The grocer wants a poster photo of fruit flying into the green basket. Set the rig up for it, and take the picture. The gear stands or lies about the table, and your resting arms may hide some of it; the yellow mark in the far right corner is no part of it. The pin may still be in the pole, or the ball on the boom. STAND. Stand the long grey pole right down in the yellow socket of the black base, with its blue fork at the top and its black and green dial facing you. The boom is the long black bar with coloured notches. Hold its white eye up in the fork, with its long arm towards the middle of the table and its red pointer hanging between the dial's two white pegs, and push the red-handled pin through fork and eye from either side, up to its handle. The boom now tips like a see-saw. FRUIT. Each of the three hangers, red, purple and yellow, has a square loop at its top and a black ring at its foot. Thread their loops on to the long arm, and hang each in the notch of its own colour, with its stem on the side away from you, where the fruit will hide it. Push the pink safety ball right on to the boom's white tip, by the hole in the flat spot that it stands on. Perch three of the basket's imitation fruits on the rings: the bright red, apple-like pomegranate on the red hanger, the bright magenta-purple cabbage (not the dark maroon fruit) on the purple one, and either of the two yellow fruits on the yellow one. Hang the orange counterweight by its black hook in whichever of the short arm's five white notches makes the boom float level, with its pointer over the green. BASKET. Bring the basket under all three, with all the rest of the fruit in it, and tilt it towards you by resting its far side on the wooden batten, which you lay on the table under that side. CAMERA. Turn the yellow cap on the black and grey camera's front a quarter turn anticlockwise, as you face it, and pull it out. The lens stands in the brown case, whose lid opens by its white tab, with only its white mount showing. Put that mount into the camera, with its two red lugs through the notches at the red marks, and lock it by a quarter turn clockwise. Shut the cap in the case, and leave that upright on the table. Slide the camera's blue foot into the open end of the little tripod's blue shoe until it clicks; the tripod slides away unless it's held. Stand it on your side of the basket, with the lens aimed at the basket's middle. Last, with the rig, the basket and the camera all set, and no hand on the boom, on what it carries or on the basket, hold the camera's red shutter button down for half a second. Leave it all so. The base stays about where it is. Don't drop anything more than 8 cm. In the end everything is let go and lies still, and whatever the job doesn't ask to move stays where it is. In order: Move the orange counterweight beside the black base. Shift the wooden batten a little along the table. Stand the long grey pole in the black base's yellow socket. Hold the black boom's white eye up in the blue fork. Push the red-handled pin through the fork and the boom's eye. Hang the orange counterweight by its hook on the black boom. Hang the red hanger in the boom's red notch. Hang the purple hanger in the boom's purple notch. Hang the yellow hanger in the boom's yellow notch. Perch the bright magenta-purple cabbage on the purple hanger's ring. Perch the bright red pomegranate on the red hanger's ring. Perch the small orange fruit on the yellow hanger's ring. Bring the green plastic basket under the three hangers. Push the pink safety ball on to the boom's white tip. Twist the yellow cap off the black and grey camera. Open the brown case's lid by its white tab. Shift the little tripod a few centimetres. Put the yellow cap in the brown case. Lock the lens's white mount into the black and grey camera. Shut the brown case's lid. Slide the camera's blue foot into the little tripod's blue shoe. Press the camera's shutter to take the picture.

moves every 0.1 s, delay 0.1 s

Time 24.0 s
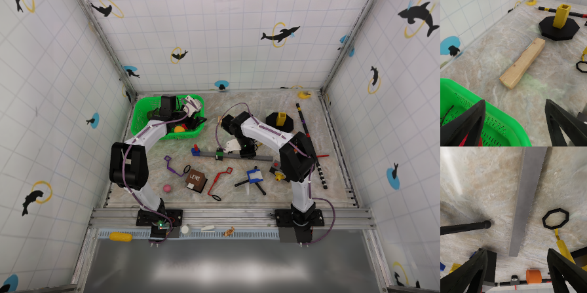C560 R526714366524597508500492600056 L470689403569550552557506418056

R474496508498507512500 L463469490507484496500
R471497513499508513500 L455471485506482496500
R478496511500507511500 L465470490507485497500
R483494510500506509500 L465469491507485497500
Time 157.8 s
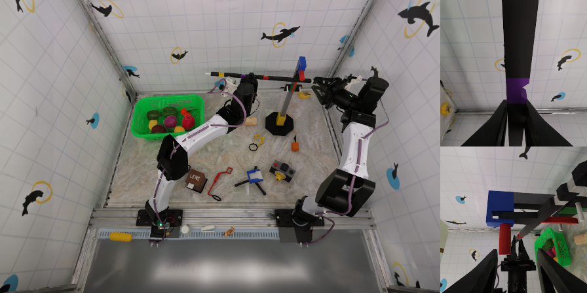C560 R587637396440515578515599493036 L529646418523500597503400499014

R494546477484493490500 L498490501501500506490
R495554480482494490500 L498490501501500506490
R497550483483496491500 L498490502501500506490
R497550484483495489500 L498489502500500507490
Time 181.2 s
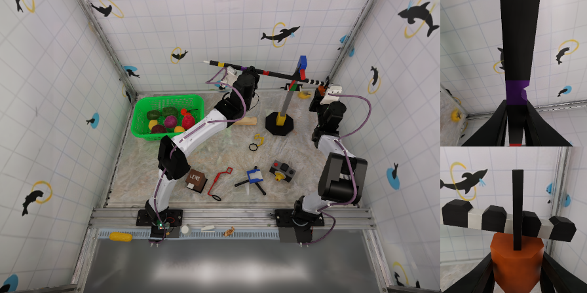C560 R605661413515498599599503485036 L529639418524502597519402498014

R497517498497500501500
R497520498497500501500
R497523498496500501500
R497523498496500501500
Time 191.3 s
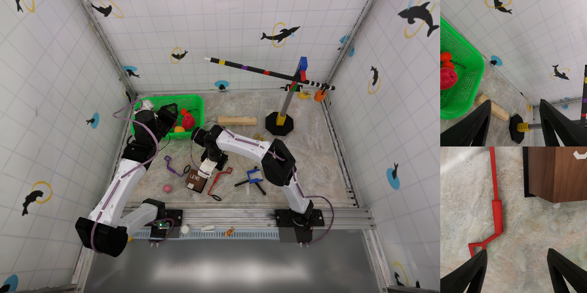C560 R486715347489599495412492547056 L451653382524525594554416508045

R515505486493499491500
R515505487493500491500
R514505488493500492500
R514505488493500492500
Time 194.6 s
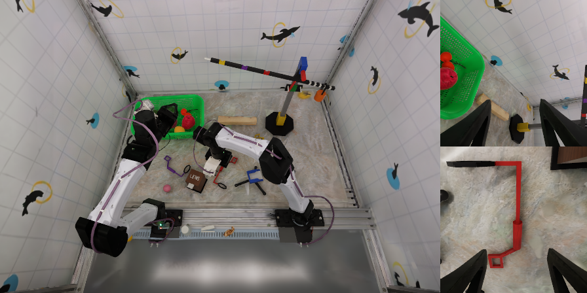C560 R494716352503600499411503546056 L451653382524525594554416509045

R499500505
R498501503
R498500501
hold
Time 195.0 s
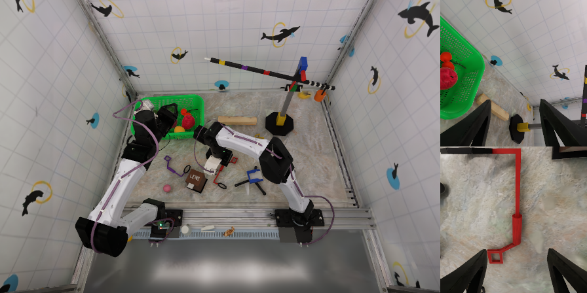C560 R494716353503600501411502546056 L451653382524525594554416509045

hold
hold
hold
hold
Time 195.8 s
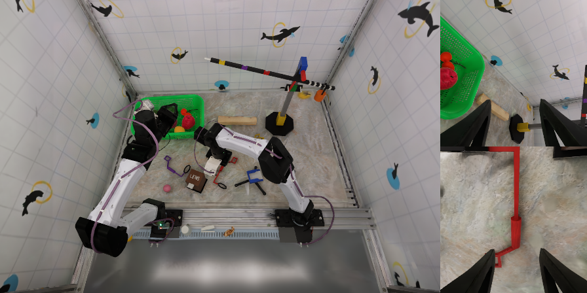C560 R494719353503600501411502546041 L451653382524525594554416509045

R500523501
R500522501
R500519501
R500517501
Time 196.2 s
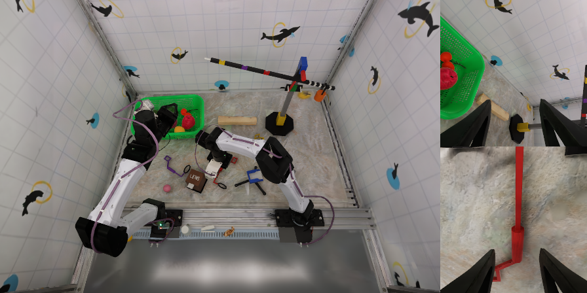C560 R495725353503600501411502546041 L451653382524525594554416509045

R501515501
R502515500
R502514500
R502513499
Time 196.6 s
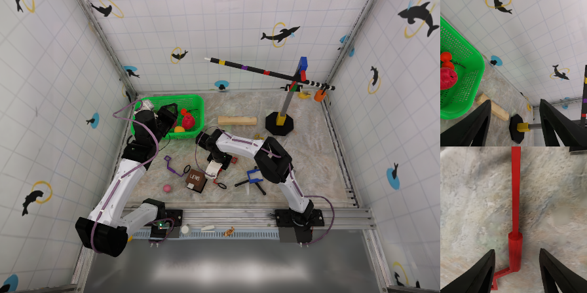C560 R494728353502600502411501546041 L451653382524525594554416509045

R502512499
R503510499
R503509499
R503508498
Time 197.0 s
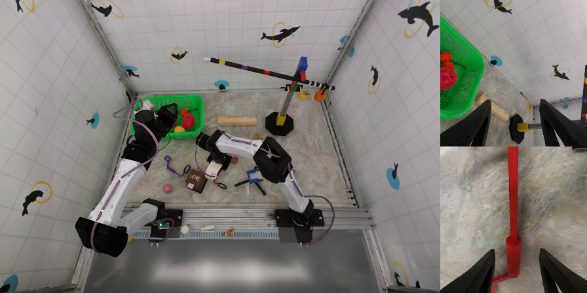C560 R494730354502600502411501546041 L451653382524525594554416509045

R503507498
R503507498
R503507498
R503506498
R503503499
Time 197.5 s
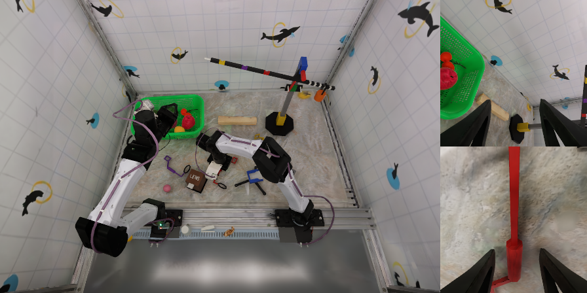C560 R495731353503600501411502546041 L451653382524525594554416509045

hold
R501501500500500500460
R501500500500500500460
R501500500500500500483
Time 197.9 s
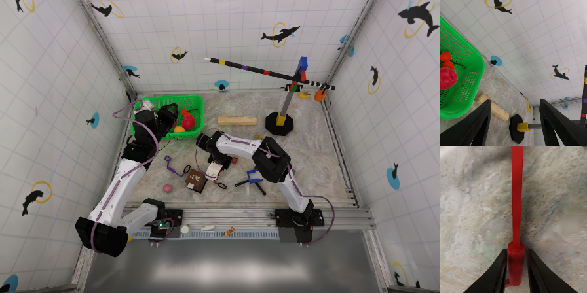C560 R495732353503600501411502546015 L451653382524525594554416509045

R501500500500500500489
R501500500500500500489
R501500500500500500489
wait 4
R501488499
R501476500
R501469501499501501490
R500461502498502503490
R498461504498503505490
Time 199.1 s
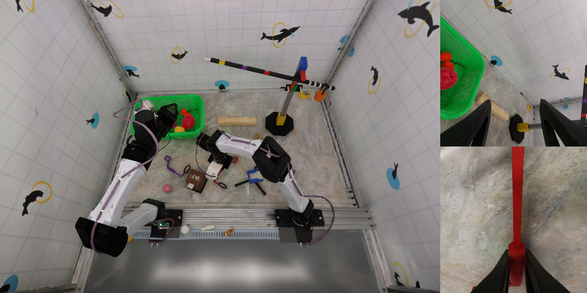C560 R495729354504600501412503547012 L451653382524525594554416509045

R498462504496504507490
R497465503495504509490
R495466504494505512490
R494467504494505513490
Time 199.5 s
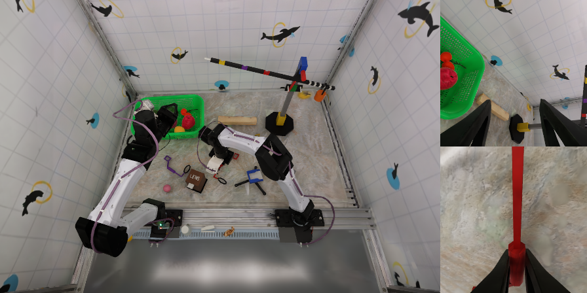C560 R497726358500600497415502552012 L451653382524525594554416509045

R492465504494505514490
R490462505495505515490 L500500500501499498500
R489461505495505515490 L500499499501499497500
R489460506495506516490 L501499497502499493500
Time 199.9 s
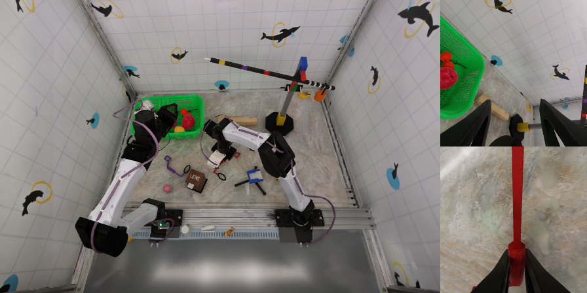C560 R497724362492599492419498558012 L451654382524526594553416510045

R488459506496506516490 L502494495505499489500
R488458507496506516490 L504490492507498483500
R487456508497506517490 L505484490510497478500
R486455509497507518490 L507481487511496475500
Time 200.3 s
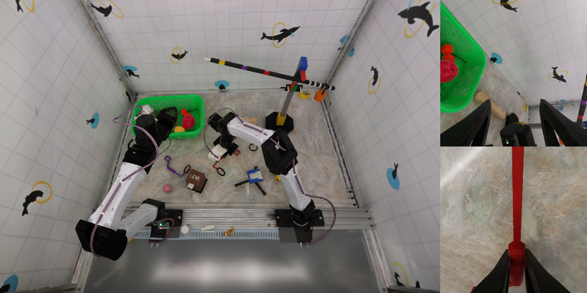C560 R497721366483598489423494563012 L451657380524524594545411511045

R487455509497508518490 L510479484511495473500
R485450513497510520490 L510479482511493472500
R483446517498511522490 L508480480511491471500
R480440521499513524490 L505483480511489471500
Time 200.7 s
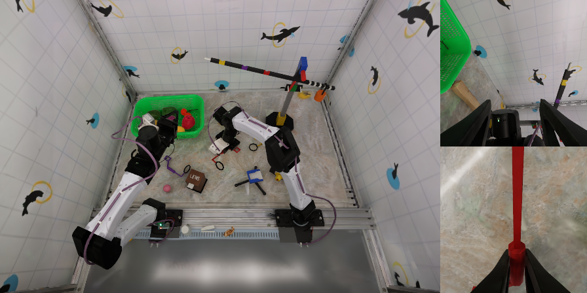C560 R497716372470595487431488571012 L456655373526510596519402505045

R479438524499514526490 L502486481510487471500
R474433527500516527490 L501488484510486471500
R471430529501517528490 L501489485510485471500
R473439521502512524490 L496488491509487478500
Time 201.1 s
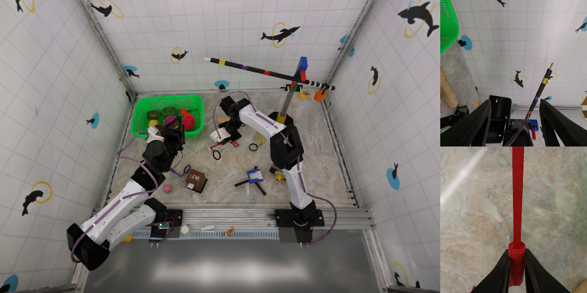C560 R496709379456589489444482581012 L460656367522500598498400501045

R470441520501513523490 L498488491510487477500
R468439522501514523490 L501489490510487475500
R471442518502511521490 L504493491508491480500
R471441520501514521490 L509497491508491480500
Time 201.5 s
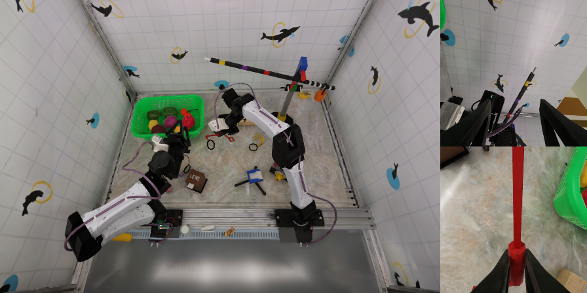C560 R491701386443582496459476588012 L464655363514489598478403492045

R472441520499516521490 L512498490509491477500
R472430519499518522490 L518500490509493477500
R475424517500517523490 L515499493509494479500
R480428512500514521490 L505494496508494481500
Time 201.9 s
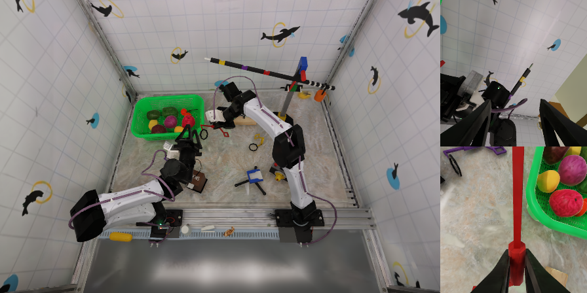C560 R486692392434575505480476595012 L473659362506482598463408485045

R484428507502512520490 L499488496508495484500
R486425504504509519490 L499489498506497489500
R488429501506505517490 L501494499503498495500
R489431500507503516490 L504497500502499498500
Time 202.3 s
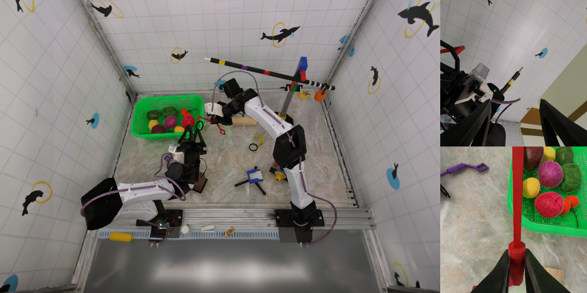C560 R485686394430571510493480598012 L472657362499475597450416477045

R490433499507503515490 L506499501501499499500
R490434499508503515490 L508500502
R491435499508502515490 L507500502
R491434499509501515490 L506498502
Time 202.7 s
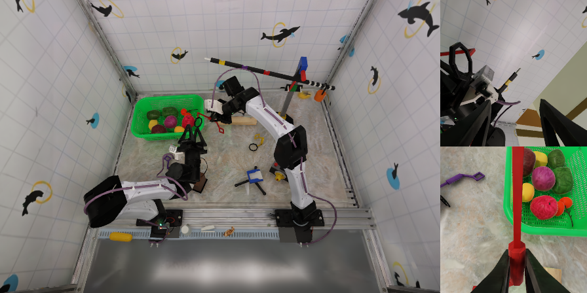C560 R484684395429570511498482598012 L472657362497474597449418476045

R492436498509501514490 L506497503
R492436498509501514490 L506497505
R492435497510501514490 L507497505
R492435497510500514490 L508497505
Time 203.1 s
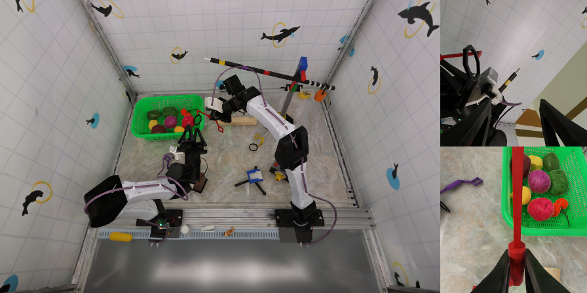C560 R484681395428568513501483599012 L472657362497474596448418476045

R492438497510499513490 L508498505
R492442497510499513490 L508498505
R492445497510498512490 L508498504
R492447497510498512490 L508498504
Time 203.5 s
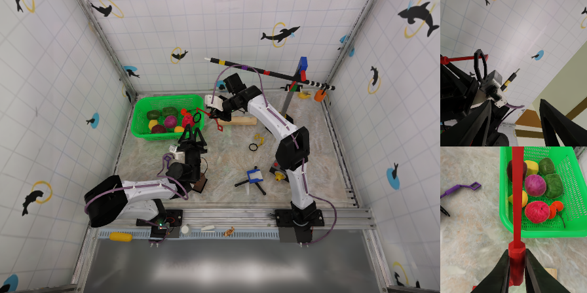C560 R484678395427567515503482598012 L472656362497474596448418476045

R493448496509498511490 L507499503
R493448496509498511490 L506501502
R493452496509498511490 L504502501
R495464496507498508490 L503501501
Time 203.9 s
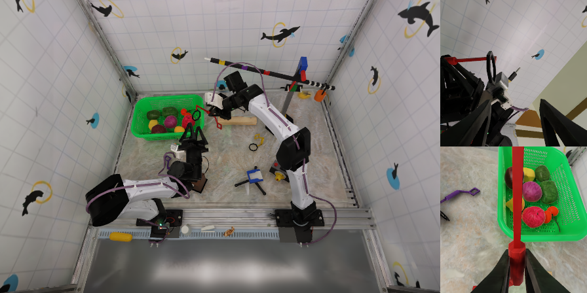C560 R483670395423561518504477597012 L473656363497474597449417476045

R496482498504499504490
R496500501
R497511502
R499513502497500498490
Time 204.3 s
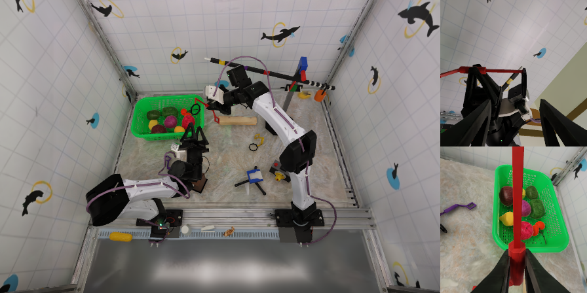C560 R483662394420556520505472596012 L474656363498474597450417477045

R499513502497500498490
R499513502498500498490
R499512502498500498490
R499512502498500498490
R499511502
R500509501
R501504500
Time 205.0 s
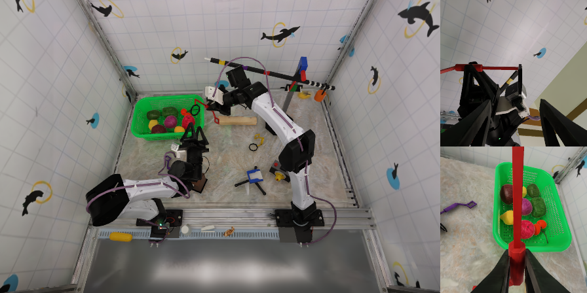C560 R483664395420557519504474596012 L474656363498474597450417477045

hold
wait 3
L500493510501500500500
L500485521502500501500
L501485524
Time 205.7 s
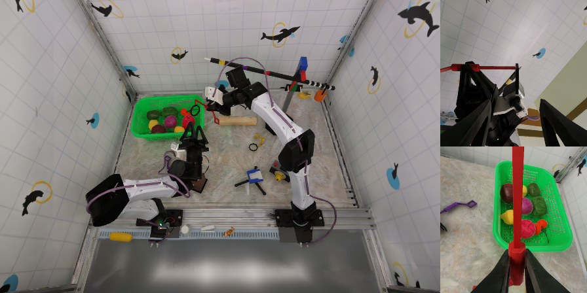C560 R483665395420557519504474596012 L473654366496473596450417474045

L505492520
L508501514499504502500
L507503511498503502500
L506503510499503501500
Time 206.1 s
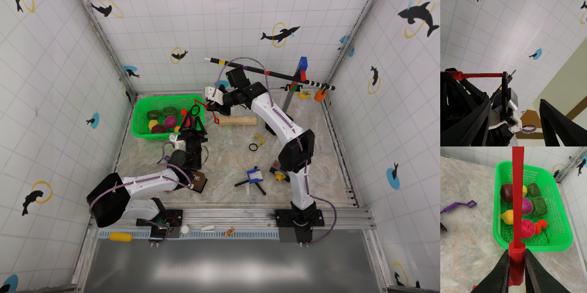C560 R483665395420557519504474596012 L473651371496472596451417473045

L504502509
L504503509
L503503506
L503502505
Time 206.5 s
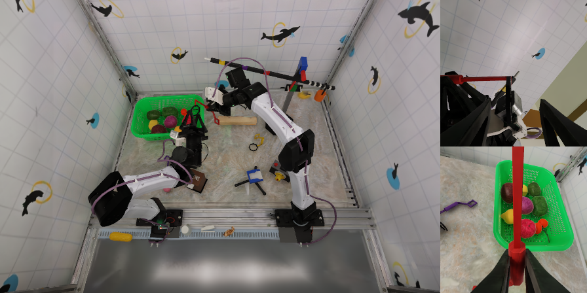C560 R483665395420558519504474597012 L473651375498472596452416475045

L502502504
L502502503
L502501502
hold
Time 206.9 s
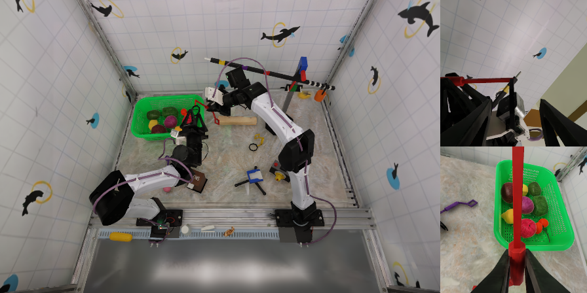C560 R483665395421558519504475597012 L473652375498472596452416475045

hold
L501501500500500498460
L501501500500500498460
L500500500500500498477
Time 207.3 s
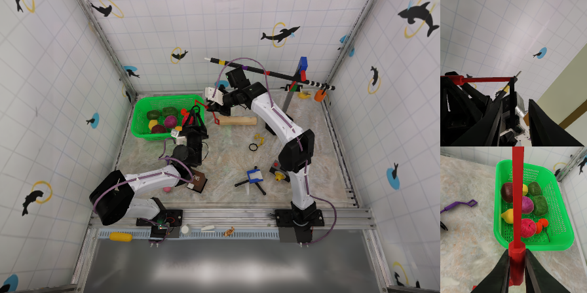C560 R483665395421558519504474597012 L474652376499473596451416476004

L499498499
L499498499
L499498499
L499499499
L499498499
L499498499
L498499500
L498498500
L498499500
hold
L499498500
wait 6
R500500500500500500525
R501500500500500500525
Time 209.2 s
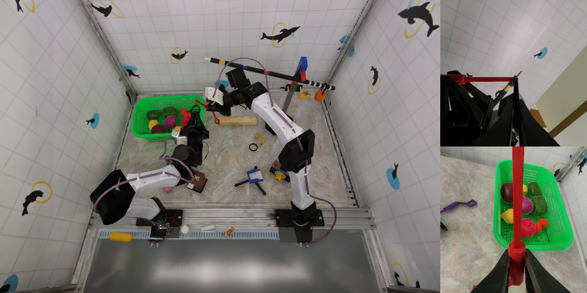C560 R483665395421558519504474597016 L474652376498473596450417475004

R504497499499500500520
R508493497 L501503499
R515487495 L502505500
R521480494 L502505500
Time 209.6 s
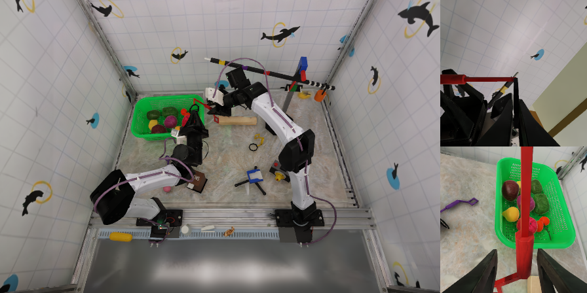C560 R484666394421559518504475597036 L473651376497472596449418474004

R533477495503500502500 L502505501499500504498
R539478494505501502500 L502505501498500507498
R530485493503500502500 L502505502498500507498
R528488494505501501500 L503505503498499509498
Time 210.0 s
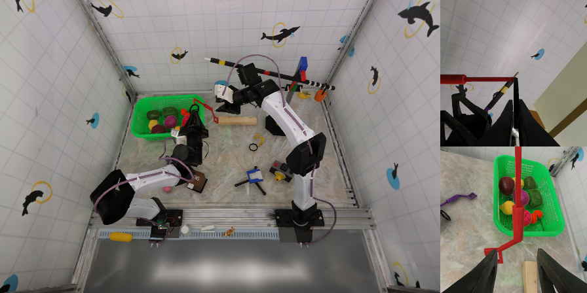C560 R495660393423559524507472596036 L473651376497472596451417474004

R530493496507502501500 L503505504498499512498
R535497497508503500500 L503505505498498514498
R539491503513505501500 L504505507498498517498
R539486507517506502500 L505505509498498519498
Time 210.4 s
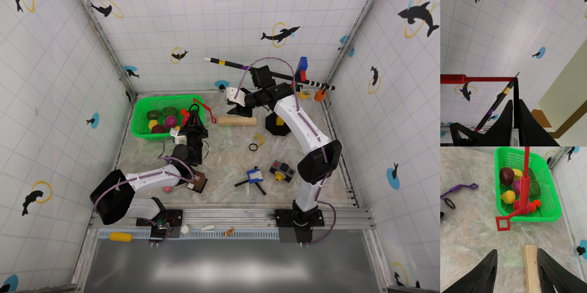C560 R506659389425560528510469595036 L473651376496472596458413473004

R540487507518506502500 L506504510498498521498
R528488510515505502500 L507503508498499517498
R528488511515505501500 L507502508498499517498
R530490511516505501500 L507502508498498518498
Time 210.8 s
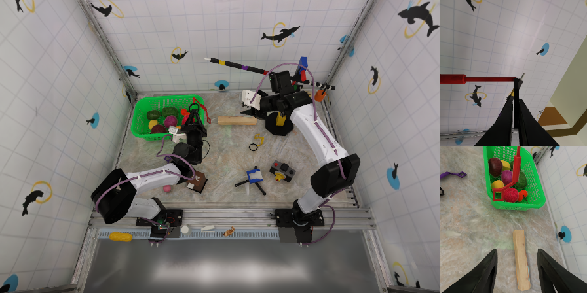C560 R519657387428556540516458589036 L473651378497472596472408472004

R539493509516507500500 L506503510498498520498
R530490509514505500500 L506503508498499517498
R529486509516504500500 L506503509498499517498
R531488509516504500500 L507503509498499518498
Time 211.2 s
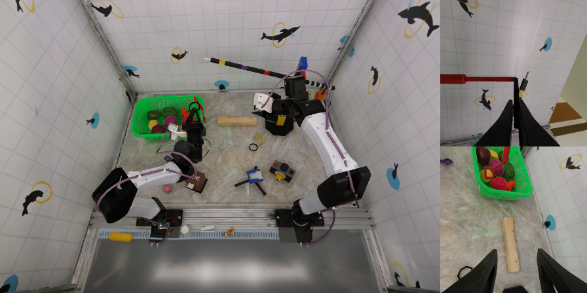C560 R531656387431553550522449583036 L473652379497472596486405472004

R540492507516506500500 L507503510498498520498
R529490507514504501500 L506503508498499517498
R527487506515503501500 L506503508498499517498
R529487506516502501500 L505503509498499518498
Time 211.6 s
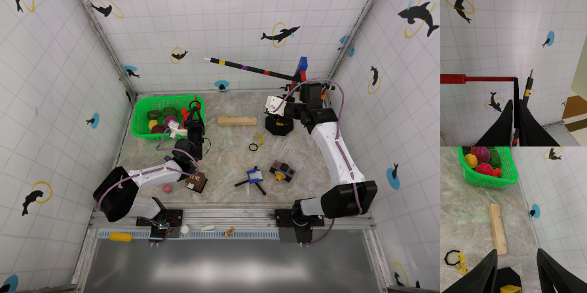C560 R543656386437548561527440575036 L474652381498473596501404473004

R538489505516504501500 L505503510498498520498
R527488505514501501500 L505504508498499517498
R524485504515500501500 L506504508498499517498
R527486503516500500500 L506504509497499518498
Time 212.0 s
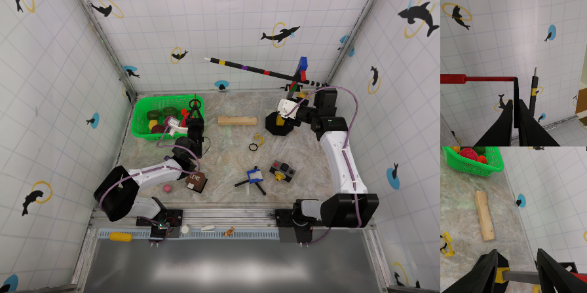C560 R555655386443542571532432566036 L474652383499473596515405473004

R537488502517503500500 L506503510497498520498
R527487503514501500500 L505503509498499516498
R525485503515500500500 L505504509498498519498
R528486503516500499500 L505505511497497522498
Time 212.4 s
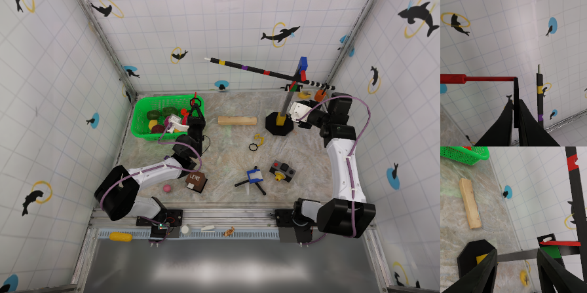C560 R567654385449534579535425556036 L474652385500474597531408475004

R527489503514500499500 L505504510498498520498
R520488503513499499500 L505503511498498523498
R513487503512497499500 L505505512498497526498
R508489502509497500500 L505505513497496529498
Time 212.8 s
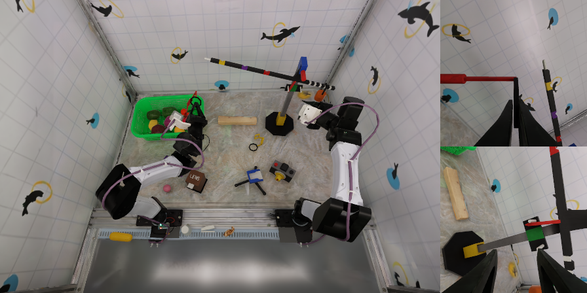C560 R576653384453529584537420548036 L474652387500475597546414477004

R503490503507497500500 L505505514497496531498
R498491503506496500500 L504504514497496531498
R498493503505496500500 L504505514497496532498
R498494503504496501500 L504506514497496532498
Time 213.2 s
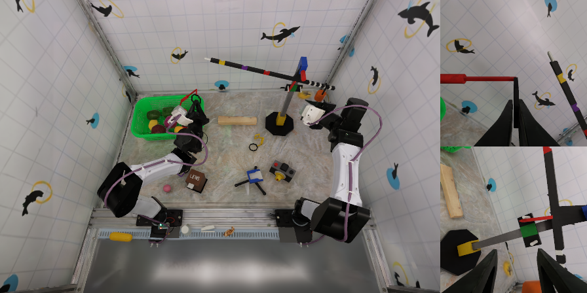C560 R577652384454526585536418545036 L473653390501476597568429482004

R498494503504497501500 L505506514497497532498
R499496503503498501500 L504506514497497532498
R500499503 L503505514498497532498
R501501503 L503506513498497530498
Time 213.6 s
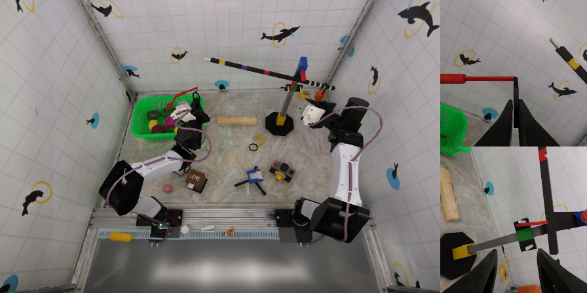C560 R577650384451522584535416542036 L473653394503478598588455487004

R501502502 L503506513498497529498
R501504502 L504505511498498524498
R501504502 L503504511498498523498
R501504502 L502503511498498523498
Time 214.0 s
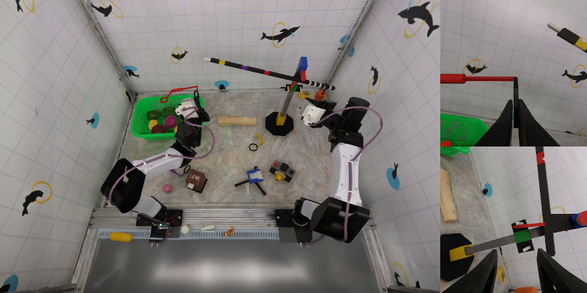C560 R577650384451521584535416541036 L473654396504480598596475491004

R501503501 L502504510498499520498
L502504507498500514498
L503504505498501509498
L503503504499501505498
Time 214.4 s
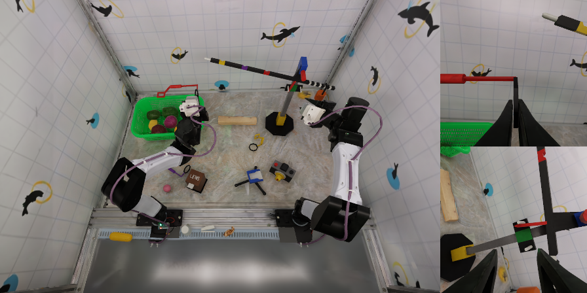C560 R577651385451522584536417542036 L473655398505482598599492493004

L502502504
L501501504
L501500503
L501499503
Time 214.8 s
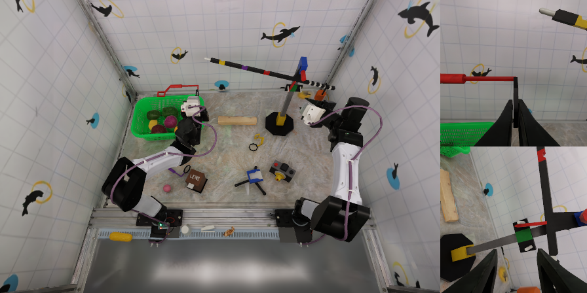C560 R577651385451522584536417542036 L473655399506482598600494493004

L501500502
L501501501
L500502500
hold
